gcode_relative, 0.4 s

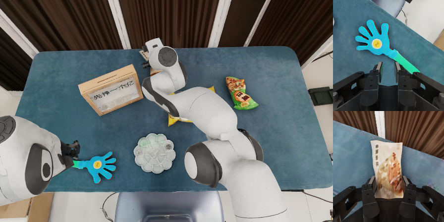R 855 58 21, 54 23 -81, 40 -92 1, 46. L 350 329 167, 1 0 -100, -52 85 0, 22. Camera 210 -23 892, 39 2 -92, -1 -100 -2

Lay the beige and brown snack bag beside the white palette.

T1 G91 G1 X-0.4 Y-0.1 Z9.5 A0.0 B0.3 C-0.1 S45.4
T2 G91 G1 X0.0 Y0.0 Z0.0 A0.0 B0.0 C0.0 S22.0
